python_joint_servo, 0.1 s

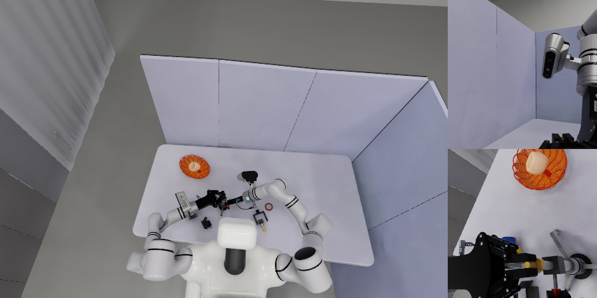R joints 41 107 -108 -86 -112 -76 202, 309 26 136, 0 60 -80, 37 -74 -56, 10. L joints 0 -112 100 63 50 67 -58, 340 51 190, 49 -87 0, -87 -49 0, 7. Camera -119 42 1399, 50 1 -86, 6 -100 2
right.servo_j([0.715, 1.863, -1.885, -1.497, -1.951, -1.332, 3.521])
right.gripper.move(0.010)
left.servo_j([0.003, -1.950, 1.748, 1.095, 0.870, 1.169, -1.011])
left.gripper.move(0.007)

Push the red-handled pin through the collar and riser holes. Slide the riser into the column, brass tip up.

right.servo_j([0.727, 1.866, -1.882, -1.479, -1.949, -1.329, 3.520])
right.gripper.move(0.000)
left.servo_j([-0.002, -1.954, 1.745, 1.081, 0.864, 1.178, -1.004])
left.gripper.move(0.021)
